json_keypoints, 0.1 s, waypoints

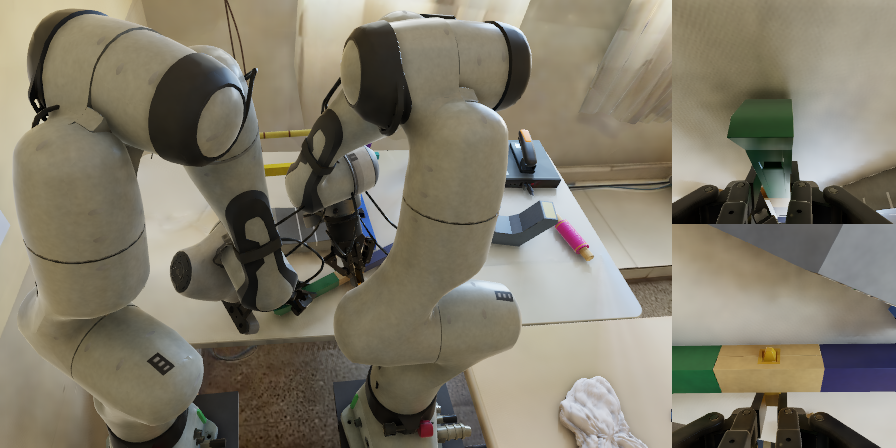R 309 -190 23, -45 -23 -86, 45 -89 0, 14. L 286 -73 23, 33 -63 -70, 89 46 0, 27. Camera -317 -1 922, 66 -13 -74, -12 -99 7
{"right": {"points": [363.4, -161.6, 126.7, 301.4, -174.8, 23.4, 316.6, -204.8, 23.5]}, "left": {"points": [246.8, 3.4, 107.3, 307.0, -62.2, 23.5, 265.3, -83.5, 23.3]}}

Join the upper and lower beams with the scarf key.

{"right": {"points": [363.7, -161.4, 127.2, 305.2, -179.4, 23.5, 314.5, -197.8, 23.5]}, "left": {"points": [247.3, 3.9, 107.1, 295.0, -68.3, 23.4, 277.2, -77.2, 23.3]}}
